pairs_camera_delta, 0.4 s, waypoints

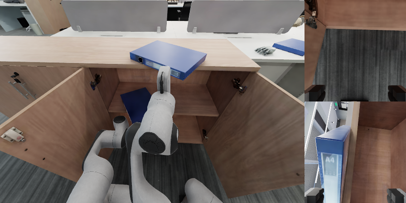R 63 -73 490, 23 -64 73, 9 77 64, 78. L -191 306 870, 1 72 70, 100 2 -3, 78. Camera 1168, 0 -70 -71

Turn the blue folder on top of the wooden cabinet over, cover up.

R: position x=-21 y=-39 z=-17 rotation rx=+5.8 ry=+1.4 rz=+7.7
